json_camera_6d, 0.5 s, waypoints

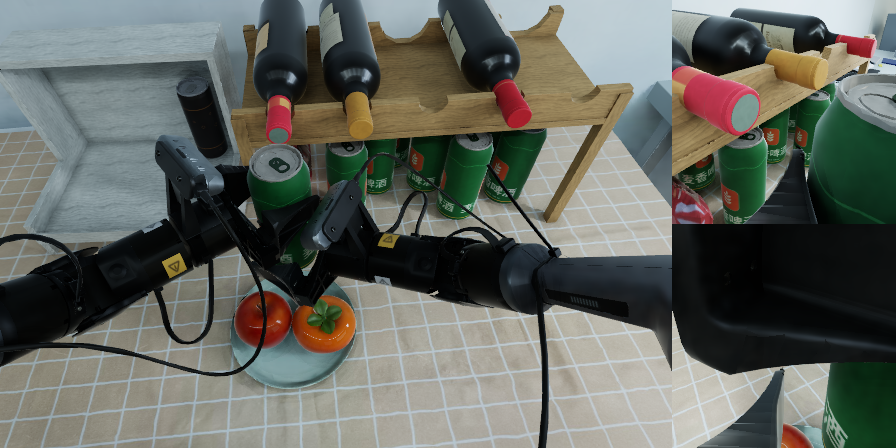R -67 20 526, -87 -12 47, 41 -72 57, 85. L -51 -39 471, 78 -44 44, 63 57 -53, 65. Camera 595, -3 -62 -79
{"right": {"position": [-0.067, 0.020, 0.526], "rotation": [-0.266, -0.686, -0.678, 0.406, -0.717, 0.567], "gripper": 0.085}, "left": {"position": [-0.051, -0.039, 0.471], "rotation": [0.016, -0.694, -0.720, 0.626, 0.568, -0.534], "gripper": 0.065}}

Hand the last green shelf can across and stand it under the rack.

{"right": {"position": [-0.065, 0.012, 0.527], "rotation": [-0.255, -0.687, -0.680, 0.422, -0.712, 0.561], "gripper": 0.050}, "left": {"position": [-0.049, -0.045, 0.458], "rotation": [0.010, -0.665, -0.747, 0.612, 0.595, -0.521], "gripper": 0.055}}
